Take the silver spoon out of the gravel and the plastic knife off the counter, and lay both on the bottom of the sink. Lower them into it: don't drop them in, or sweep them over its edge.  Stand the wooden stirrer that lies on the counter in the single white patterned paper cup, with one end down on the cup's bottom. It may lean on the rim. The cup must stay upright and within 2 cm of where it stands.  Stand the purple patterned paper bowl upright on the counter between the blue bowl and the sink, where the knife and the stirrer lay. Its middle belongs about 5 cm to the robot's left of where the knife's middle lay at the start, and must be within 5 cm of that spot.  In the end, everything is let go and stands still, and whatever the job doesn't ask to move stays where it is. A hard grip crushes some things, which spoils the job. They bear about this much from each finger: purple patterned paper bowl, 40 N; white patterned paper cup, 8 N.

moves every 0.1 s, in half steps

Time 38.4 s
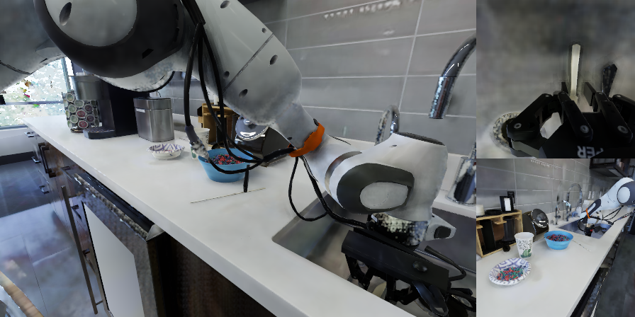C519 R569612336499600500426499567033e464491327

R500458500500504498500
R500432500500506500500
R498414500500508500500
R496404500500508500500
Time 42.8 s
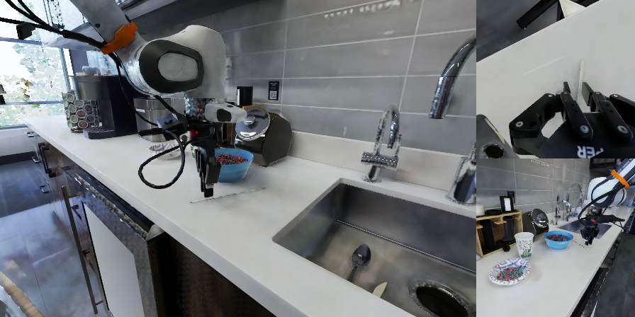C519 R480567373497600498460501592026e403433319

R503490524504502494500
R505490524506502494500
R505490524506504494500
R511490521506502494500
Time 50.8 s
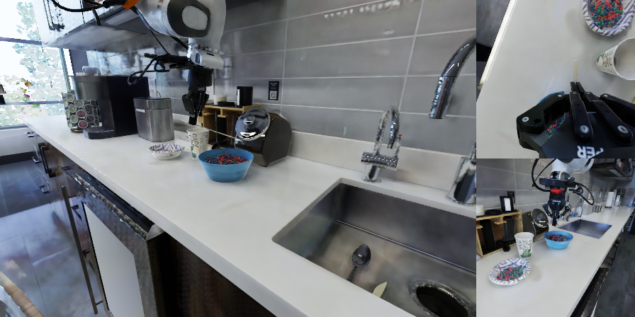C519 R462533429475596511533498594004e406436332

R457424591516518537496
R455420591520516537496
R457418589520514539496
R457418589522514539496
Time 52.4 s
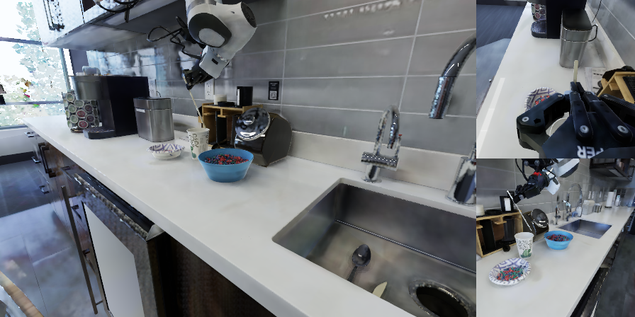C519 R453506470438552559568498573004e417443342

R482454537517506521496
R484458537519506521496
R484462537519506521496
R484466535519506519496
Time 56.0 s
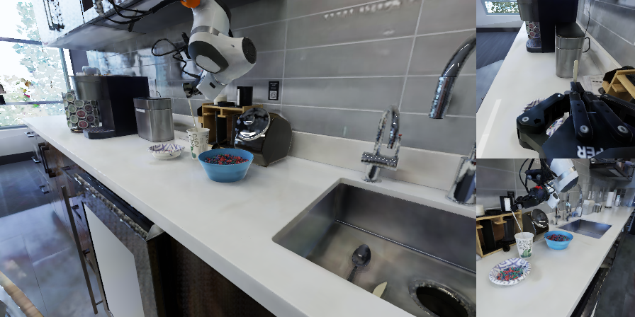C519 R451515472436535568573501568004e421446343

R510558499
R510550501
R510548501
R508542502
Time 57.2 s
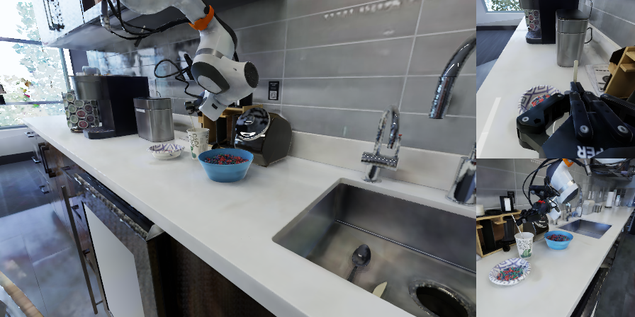C519 R453529469436535568573501568004e424449345

R507514510
R507510510504498500530
R507508510504498500530
R507506510504498500527
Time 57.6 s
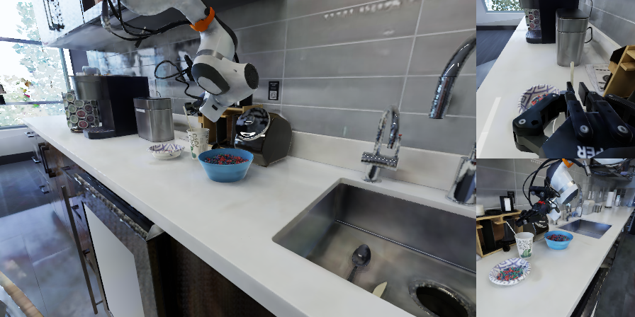C519 R453530469436535568573501568020e424449346

R507506510504498500518
R505506510504498502509
R505502510
R505500510
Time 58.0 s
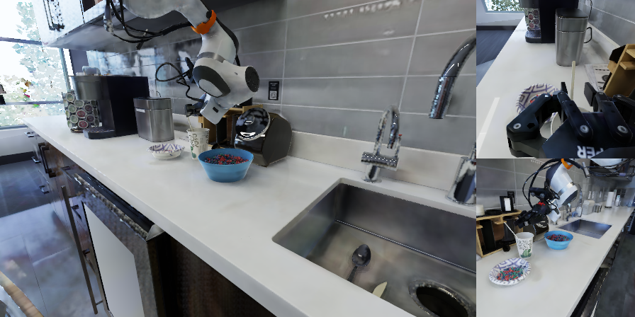C519 R453531469436535568573500568034e425450346

R502496506
R498494502
R496494500
R494494498
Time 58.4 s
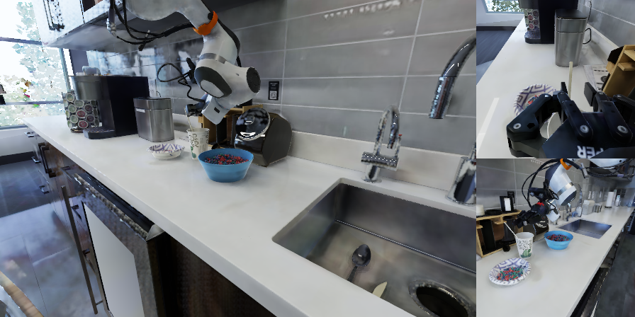C519 R454531470436534569573500569034e426451347

R496496496
R498498496
hold
hold
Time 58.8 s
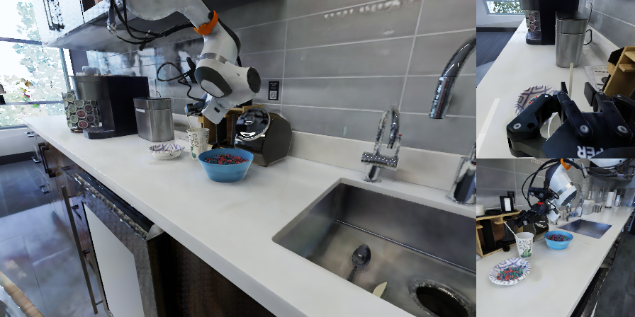C519 R454530470435533568572500569034e426451347

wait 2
R509496483
R518490469
R514492457499496488500
R505496452501490478500
R483506451500482464500
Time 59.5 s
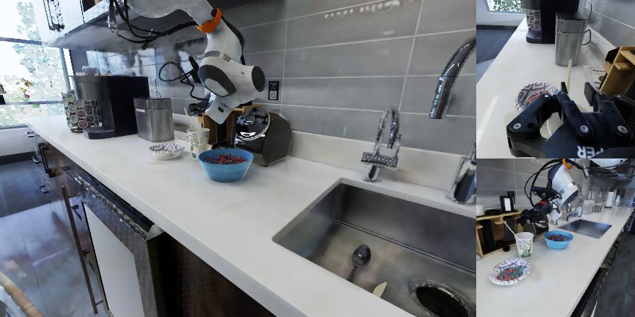C519 R457530467435535568571496570034e426450345

R463512450499478456500
R451520451501476450500
R447526453501478446500
R447530455501478444500
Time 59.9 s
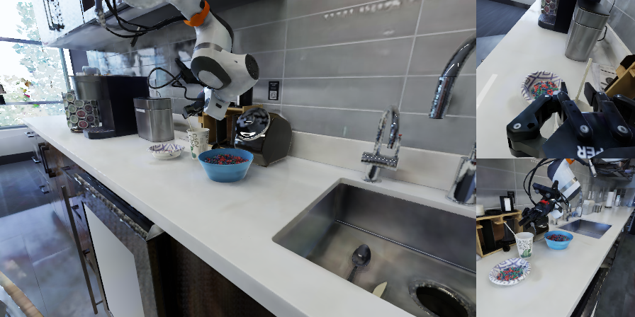C519 R452531463435544562561483577034e423447344

R447532455501478442500
R451532455503478442500
R453532457503478442500
R457534456503478442500
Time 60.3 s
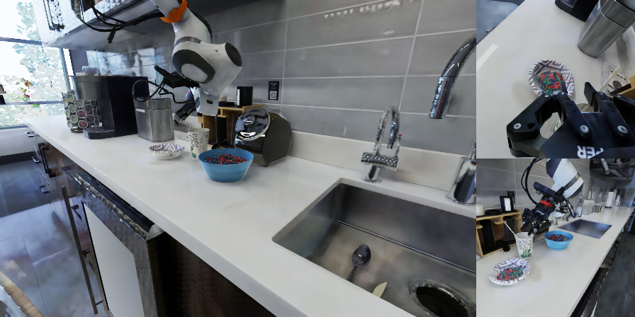C519 R444536459441559555543466583034e415442341

R461536456503478442500
R466538458503476444500
R468540460505476444500
R472542464505476442500
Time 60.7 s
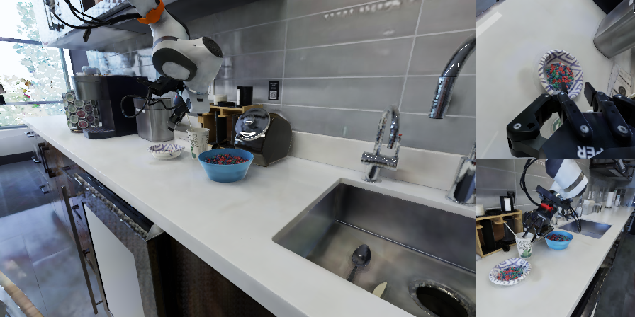C519 R438542456451571551524455586034e409439338

R474544465505476442500
R476546467505476442500
R478546469505476442500
R484544471505476446500
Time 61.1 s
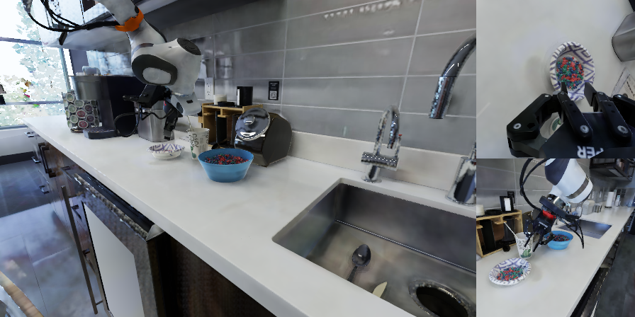C519 R434550455464580548502450586034e405438338

R489538475503478452500
R495530476504482458500
R501516480502486468500
R503512482502488472500
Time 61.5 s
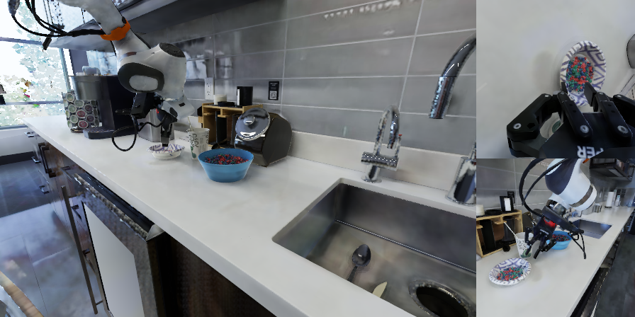C519 R431556454472584546488449585034e403437338

R505508484502490472500
R503510486502490472500
R501512486502490472500
R499512486502488472500
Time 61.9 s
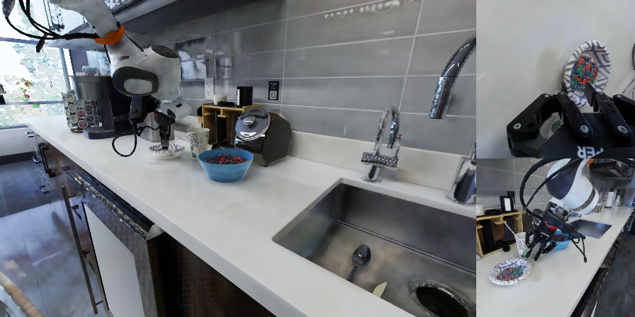C519 R431558453478586546480450584034e402437339

R501508488503490476500
R503504490503492480500
R507500490501494484500
R510496491501496488500
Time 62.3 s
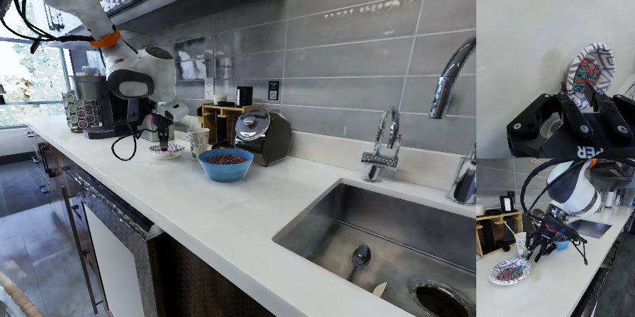C519 R430560453481587546476450583034e402437339

R510496491501496488500
R510494491501496488500
R506496492501498490500
R502494492500498494500
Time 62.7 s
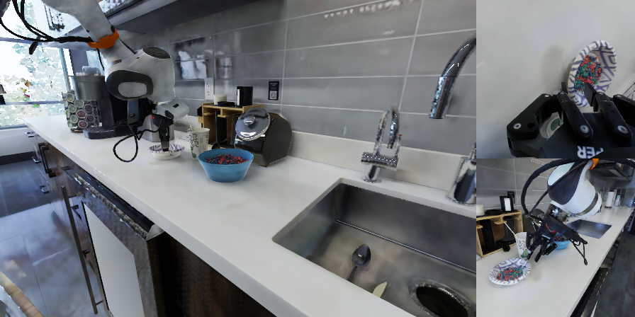C519 R431560452483587546473451583034e401437339

R500494494
R502494496
R502496498
hold
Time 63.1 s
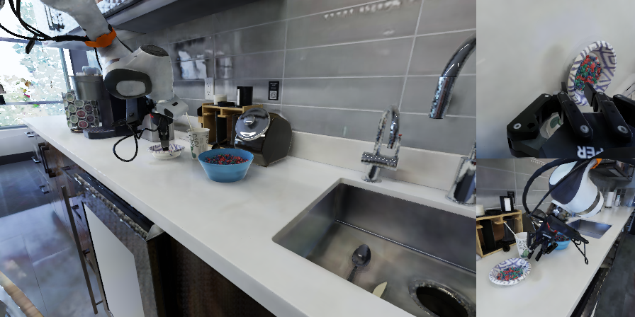C519 R431559452485587546471451582034e401437338

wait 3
R497516512
R495530522
R494546530
R494556538
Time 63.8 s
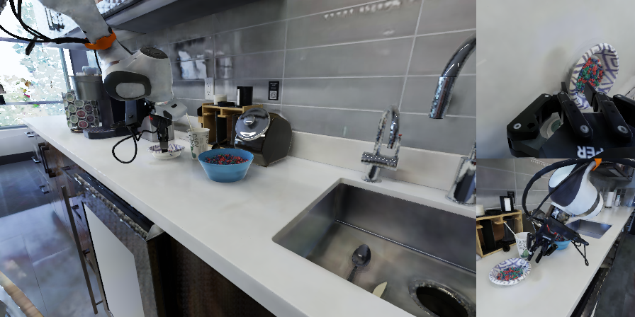C519 R430561452484588545471452583034e401437339

R497556544
R499550546
R500538542504504504500
R502530538504504504500
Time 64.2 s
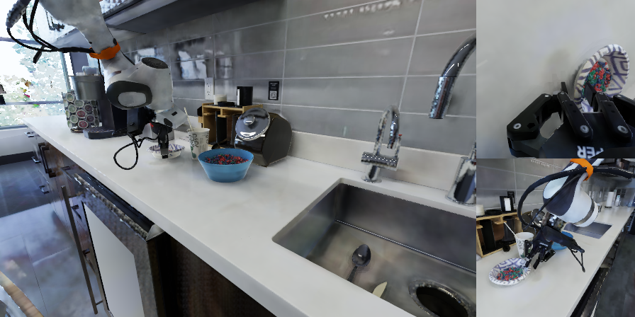C519 R429567454485588544471453583034e403440344

R502520534506504504500
R502512530506502502500
R501508526
R503508524
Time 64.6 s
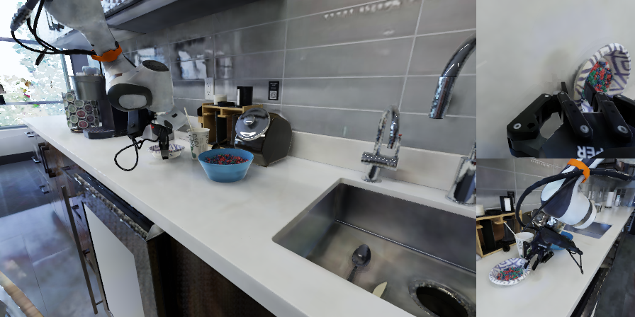C519 R429569455485588545472453584034e404441346

R503508522504500502466
R503508522504500502466
R503508520504500502470
R505508514504500502479
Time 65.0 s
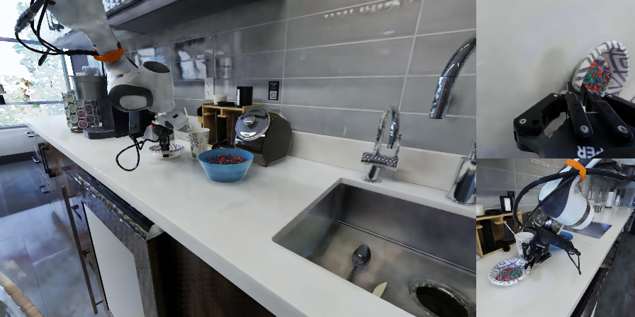C519 R429569458484587546473451583013e405442347

R502506506502500500486
R502506500500500500487
R502506496498500500487
R500506496
R500506496
R500506496
R500506496
R496484492
R489462489
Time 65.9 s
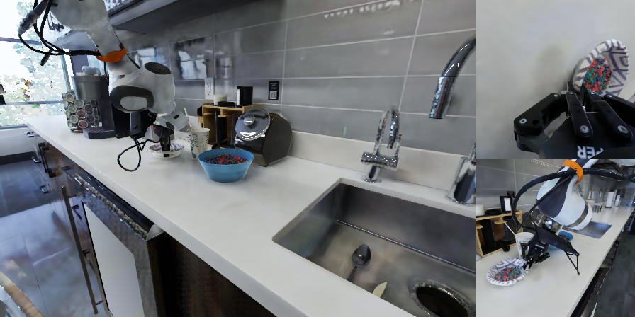C519 R430569459484587547473450582013e405442347

R485438485
R479416481
R479420479
R481432477
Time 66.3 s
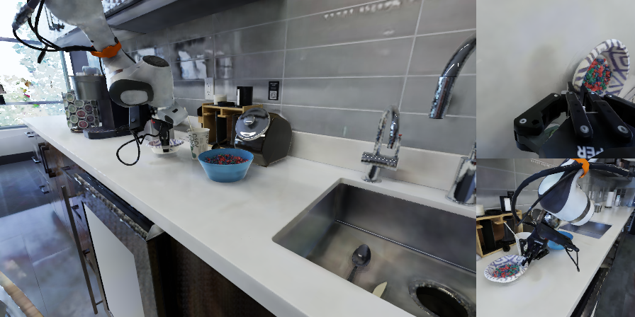C519 R429564459485587547472450582013e404441345

R483452475
R487466475
R487470477
R487470481
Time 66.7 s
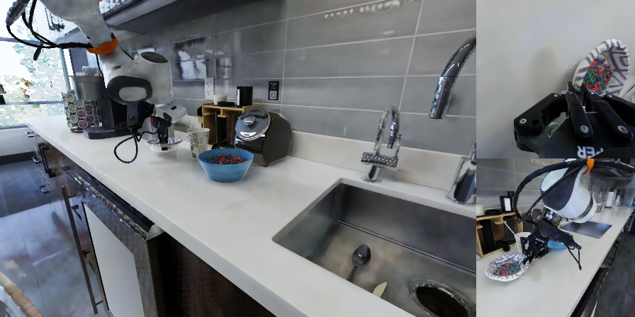C519 R428562458484587546472451583013e403439343

R489468485
R491472490
R496482494
R500492496
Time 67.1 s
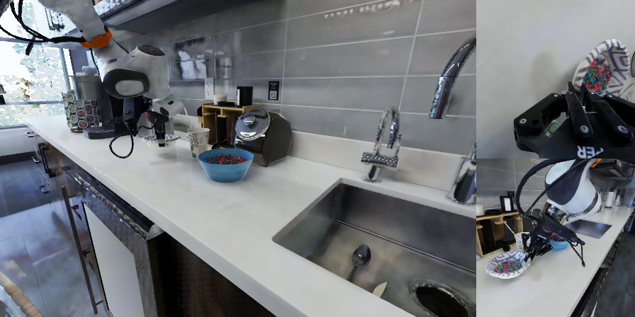C519 R427558456484587546473451583013e400437340

hold
R502506504
R502506506
R502506506
R502506506
R502506506
R502506506
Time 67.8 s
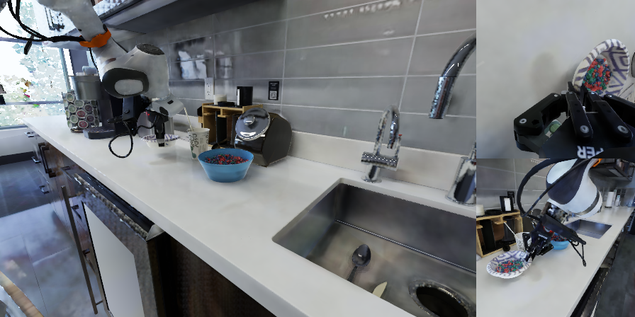C519 R427558455484587546473451583013e400437339

R502504506
R502502508
R502500508
R502498508
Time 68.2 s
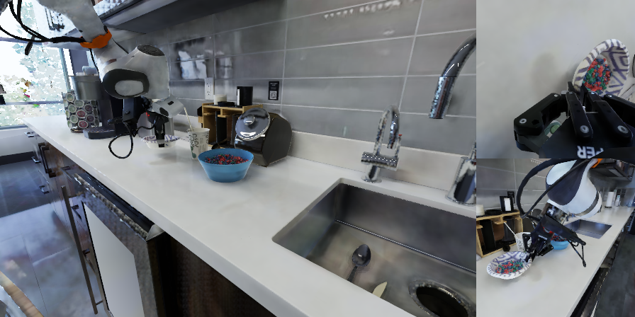C519 R427558456484587546473451583013e400437339

R502498506
R502500504
hold
hold
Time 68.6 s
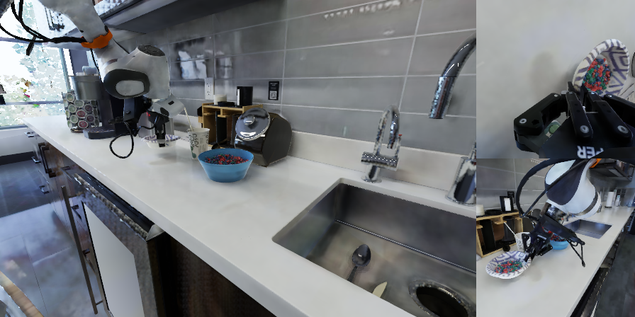C519 R427558456484587546473451583013e400437339

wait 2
R505492480
R510484459
R516474433
R517464409
R514454391
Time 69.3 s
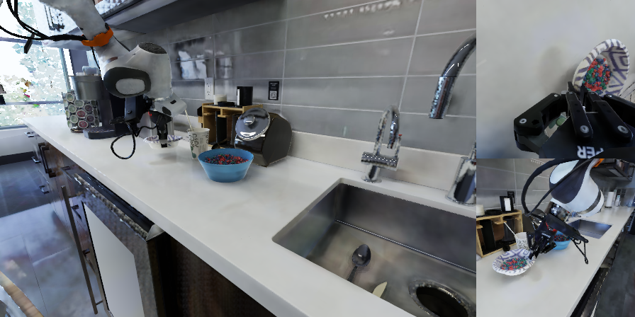C519 R430558452485588546473452583013e400437337

R509448383
R505446382
R503446380
R501450382
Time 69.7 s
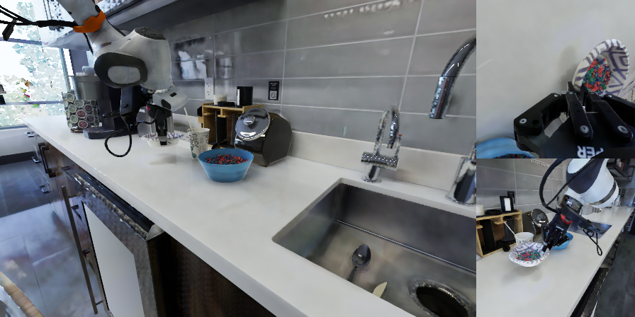C519 R434552439485588545472452583013e395433326

R501452382
R503454384
R507456385
R516462387
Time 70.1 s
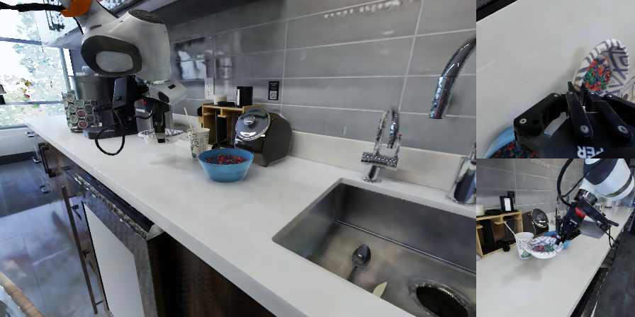C519 R438546424485587546473451583013e387431314

R522468389
R532474392
R538480398
R545486405
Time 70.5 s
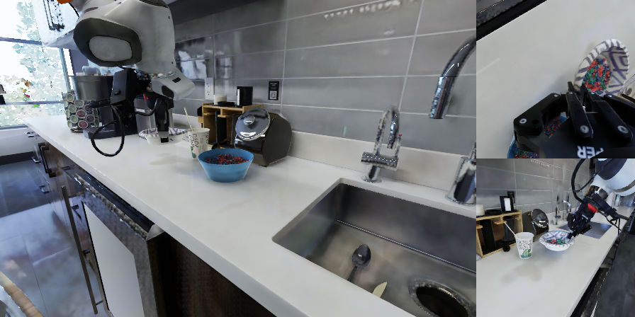C519 R446543410485587546474451583013e383431306

R547492411
R549496417
R552498421
R554496423
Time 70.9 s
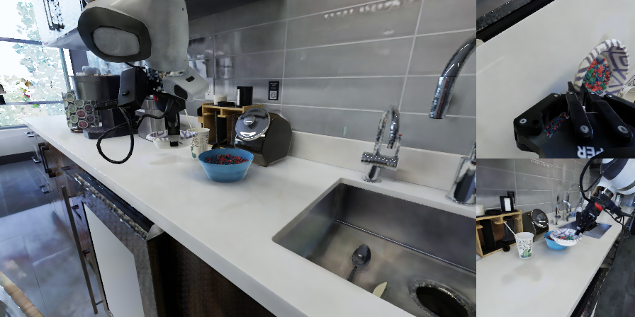C519 R456543399486588546474452584013e383431304

R556494427
R558494431
R560494432
R562498434
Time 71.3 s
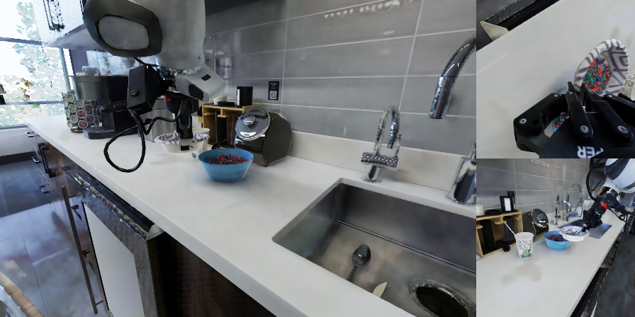C519 R466542388486587547474451583013e384431303

R564500436
R567502438
R567502438
R569502438
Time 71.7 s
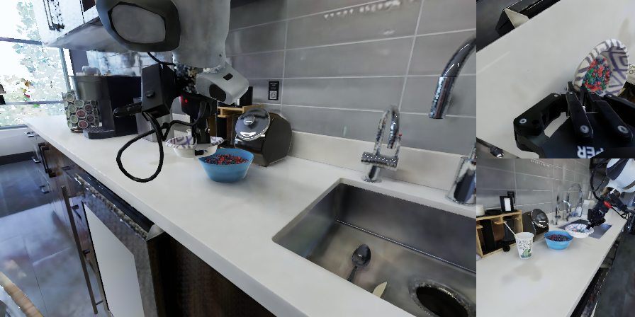C519 R477542378486587547474451583013e388431305

R569502438
R569502438
R569502438502494502490
R569504438502494502490
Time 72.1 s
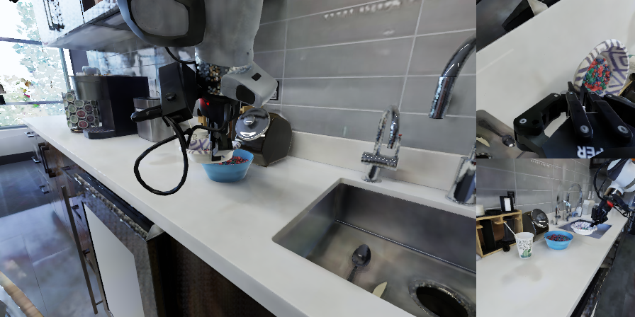C519 R488543368487587547474451583013e394431307

R569504438502496504490
R569514442500496504490
R569522446500494504490
R558546463500494504490
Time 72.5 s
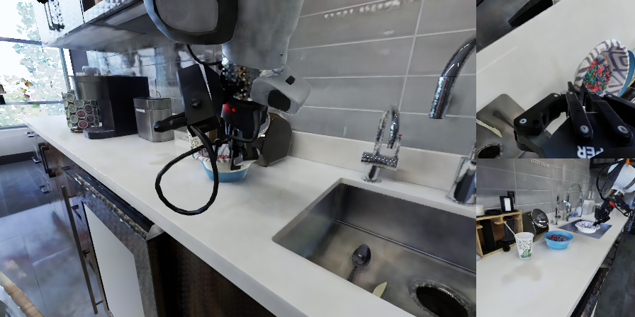C519 R498545358487588546474452584013e402432310

R549566477502494504490
R532580500504496504490
R521580517504498504490
R517566521
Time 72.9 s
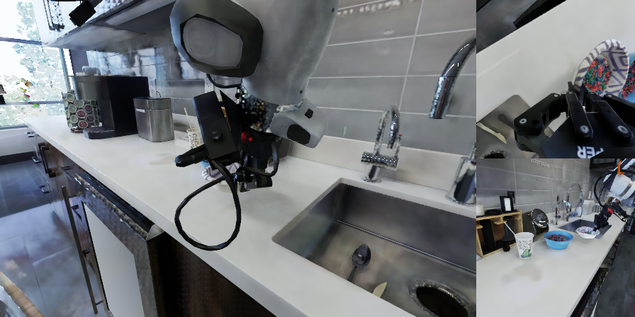C519 R502555355484588545473452584013e411434315

R513552525
R512540529506500496490
R510532531506500496490
R508524528506500496490
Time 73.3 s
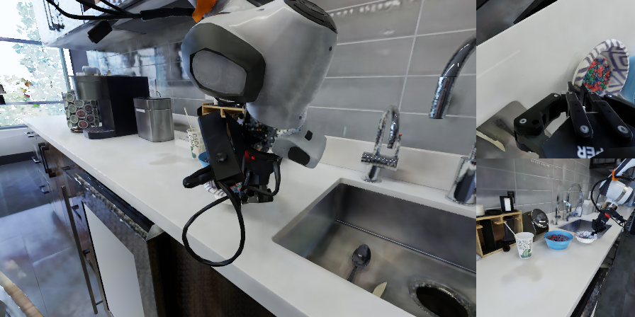C519 R503563357483588545473452584013e417437319

R505518526506502496490
R505514526506502496490
R503514526506502496490
R503514526506502496490
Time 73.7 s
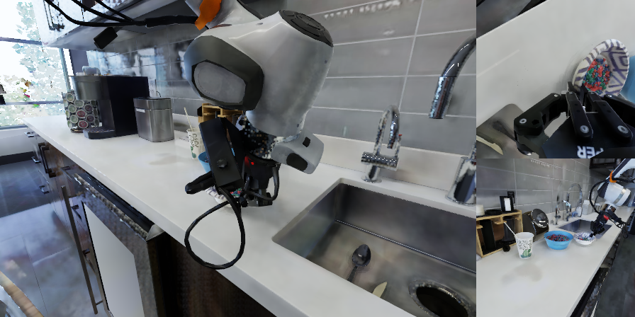C519 R503566359483588545473452583013e418437321

R501516524506502498490
R501514522506502498490
R503508518506502496490
R505504516506502496490
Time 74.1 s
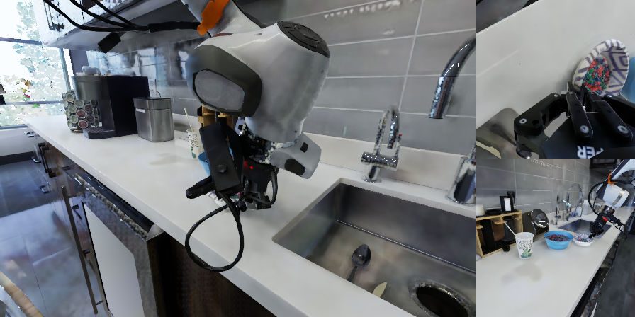C519 R502568360483588545473452583013e419438322

R505500514504502496490
R505498514504502496490
R503498514504502496523
R501498512504500498523
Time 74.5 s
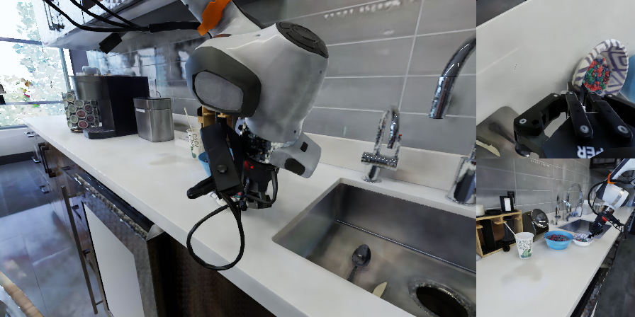C519 R503568361484587546473451583013e419438322

R498500508504500498522
R498500502502500500513
hold
R498502496
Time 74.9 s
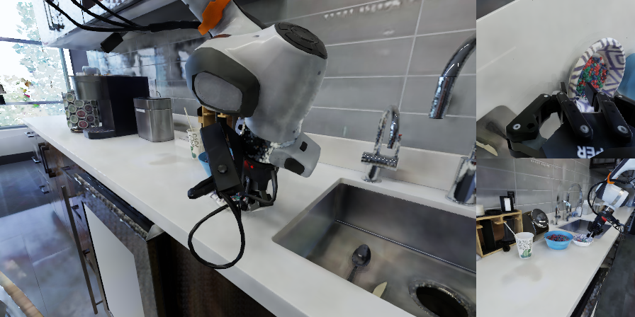C519 R503568362484587547473450582036e419438322

R498502496
R498502498
R498502498
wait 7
R501482488
R505466480
R508440469
R508416465
R504398470
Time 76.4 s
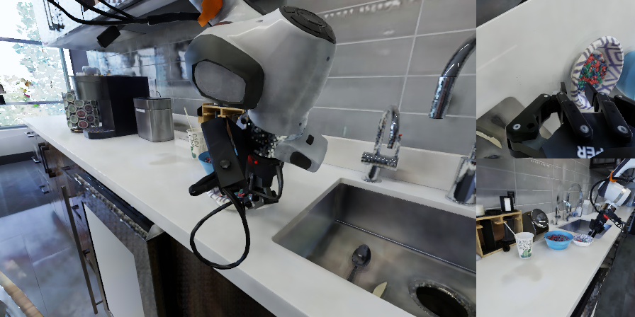C519 R505563359486587547472451582036e417437320

R499390474
R493388480498500504540
R489390485496500504540
R489398487496500506540
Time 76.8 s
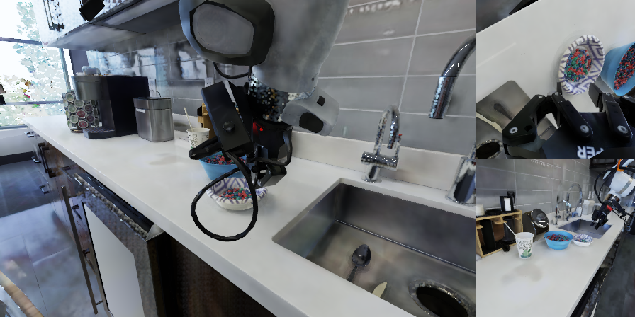C519 R507548357486587548471450581053e411434315

R487406487496502506540
R489434487496502506531
R487460487494502506522
R487478489494500506513
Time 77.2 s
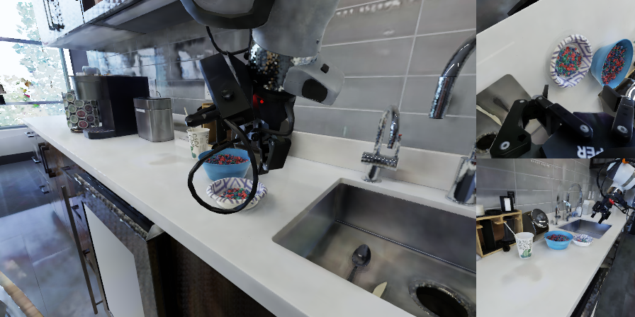C519 R507540356487586549471449581086e407433312

R487488489494500506505
R487488491494500506500
R489488491494500506500
R492488492496500506500
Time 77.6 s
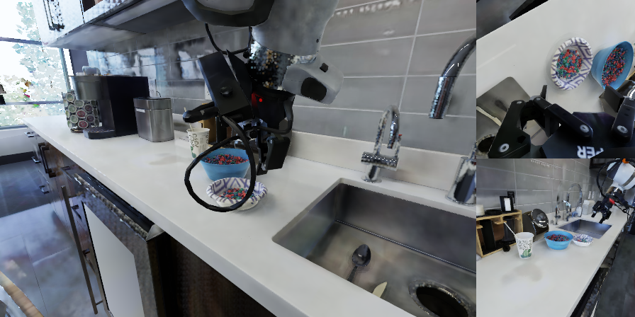C519 R506540356485587548471450582088e407433312

R496488494
R498492496
hold
hold
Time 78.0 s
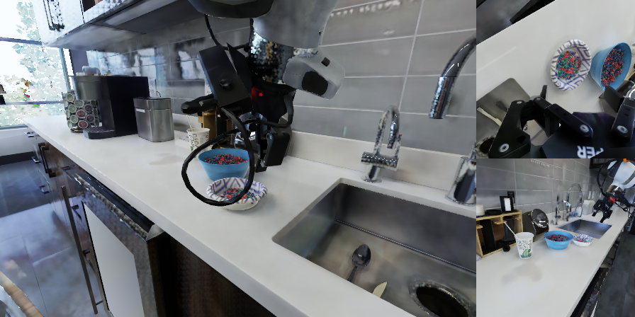C519 R505538355484587547473450582088e406433312

hold
hold
hold
hold
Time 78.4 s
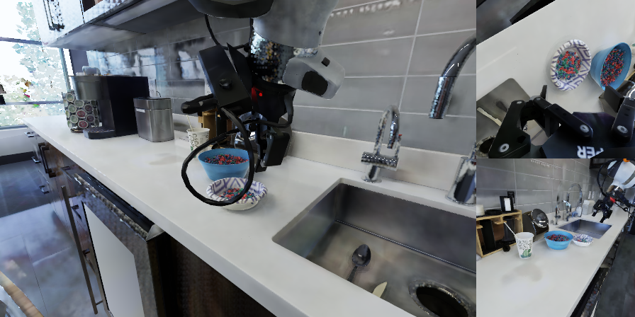C519 R505538355484587547473450582088e406433312

hold
hold
hold
hold
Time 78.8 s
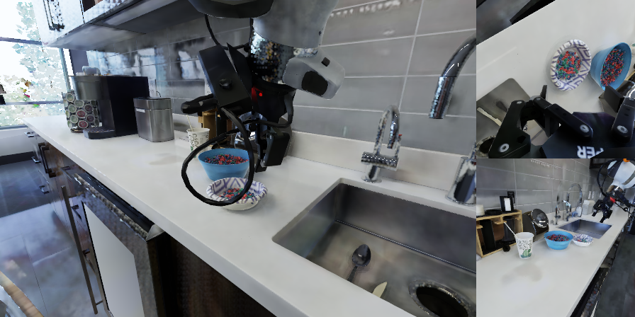C519 R505538355484587547473450582088e406433312

hold
hold
hold
hold
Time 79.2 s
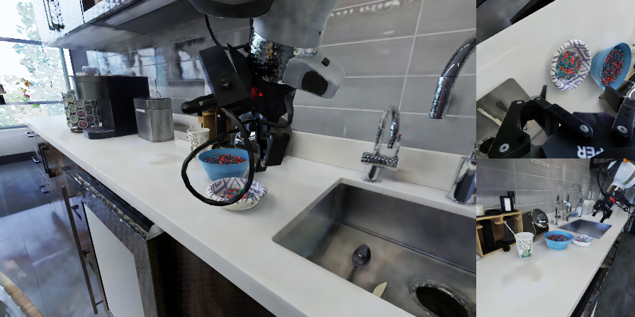C519 R505538355484587547473450582088e406433312

done
